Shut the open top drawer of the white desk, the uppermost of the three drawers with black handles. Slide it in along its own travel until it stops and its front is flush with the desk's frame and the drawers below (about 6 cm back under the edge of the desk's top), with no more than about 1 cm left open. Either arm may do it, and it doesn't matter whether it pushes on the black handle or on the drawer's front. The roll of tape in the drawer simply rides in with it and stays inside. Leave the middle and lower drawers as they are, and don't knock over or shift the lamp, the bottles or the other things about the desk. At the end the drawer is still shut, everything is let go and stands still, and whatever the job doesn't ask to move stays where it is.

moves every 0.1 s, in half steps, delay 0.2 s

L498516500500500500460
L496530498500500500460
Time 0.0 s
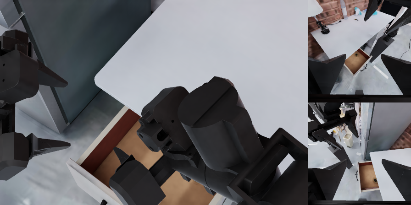C564 R496644309441560554568502573086 L470649315576565508512499401087

L490570496498496502460
L484596495498492502460
L480628493498488502473
L476642493496486502487
L476648493494484504500
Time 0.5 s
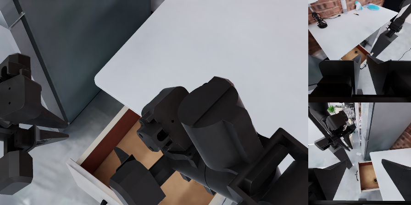C564 R496644309441560554568502573086 L467665314574566510515498401007

L476646495494482504500
L478646495496482504500
L478648497496482504500
L480648499496482502500
L482648501496484502500
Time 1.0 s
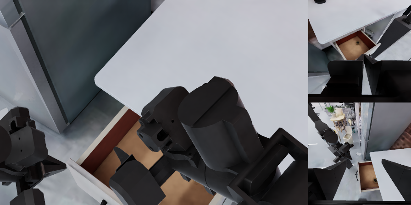C564 R496644309441560554568502573086 L461699312571569517527495404000

L486646503496486502500
L490646508496488502500
L495636514498492502500
L501624518498494500500
L511598523
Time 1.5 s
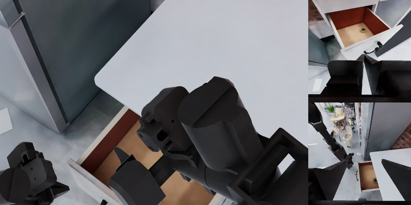C564 R496644309441560554568502573086 L456739313566571524541493409000

L515576525
L515546523
L511526517
L508510506
L504504502
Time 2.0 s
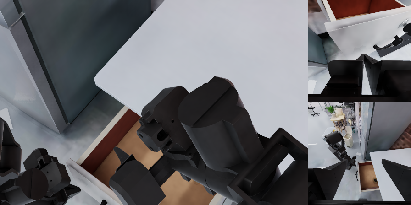C564 R496644309441560554568502573086 L459759318566571525543492410000

hold
hold
hold
L504498506500498500500
L509498512502496498500
L515500521504496496500
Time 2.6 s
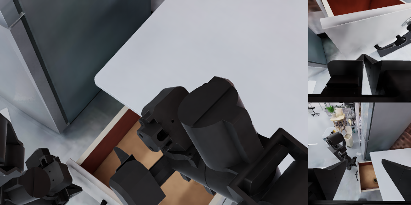C564 R496644309441560554568502573086 L459760319565571525543492410000

L521500525506496494500
L530500541508492492500
L541500556513488489500
L551500568515486485500
L555498575517484485500
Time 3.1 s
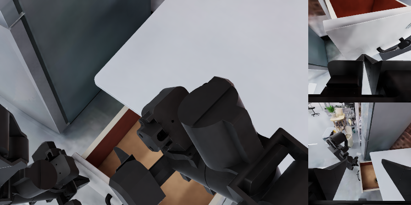C564 R496644309441560554568502573086 L464761326567567531546494412000

L559498577517484483500
L556498579517484483500
L555500577517484485500
L553500573517486485500
L547500566515486487500
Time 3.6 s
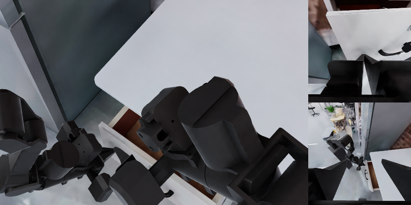C564 R496644309441560554568502573086 L478761344570552548557499418000

L543500560513488489500
L536500550506492494500
L528500543
L522500533
L519500527
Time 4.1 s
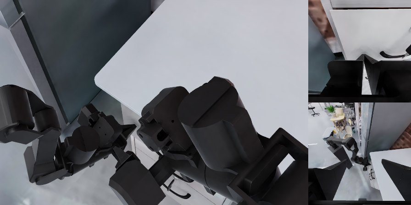C564 R496644309441560554568502573086 L489762358570541559564501423000

L513500519
L509500512
L504500506
hold
hold
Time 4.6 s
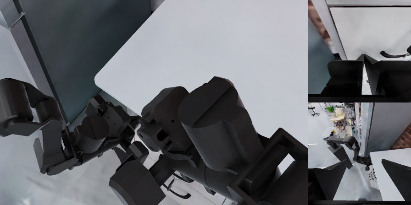C564 R496644309441560554568502573086 L492762363569541559565501424000

hold
L500502502
L502500504
L502502504
L504500506
L504500504
L504500504
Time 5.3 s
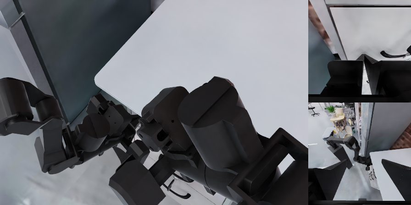C564 R496644309441560554568502573086 L493762364569541559564501424000

L500500500
L500500500
L498500502
hold
L492500492
L487500483
L474496463500500500540
L464492448500502500540
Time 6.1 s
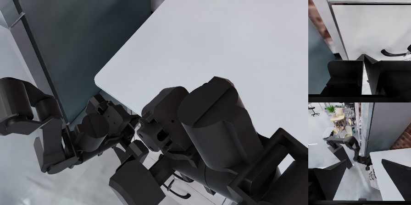C564 R496644309441560554568502573086 L492763363569542559565502424000

L453488436494506506540
L447484429487512511540
L453480436485512513537
L461480444487512511526
L474486461492508508500
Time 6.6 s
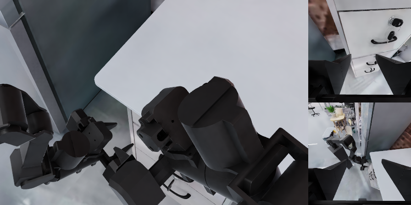C564 R496644309441560554568502573086 L481759350569548554561501420071

L481490475494504504500
L492494490
L498496498
hold
hold
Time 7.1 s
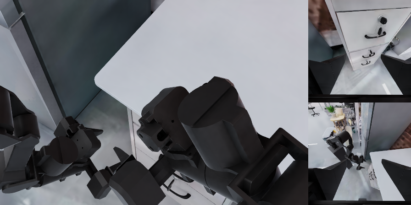C564 R496644309441560554568502573086 L476756342569554547557499418086

hold
hold
hold
hold
hold
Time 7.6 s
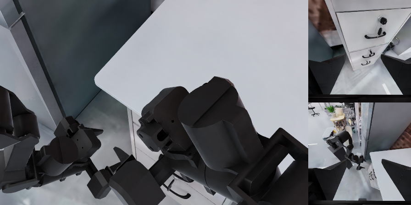C564 R496644309441560554568502573086 L476756342570554547557499418086

hold
hold
hold
hold
hold
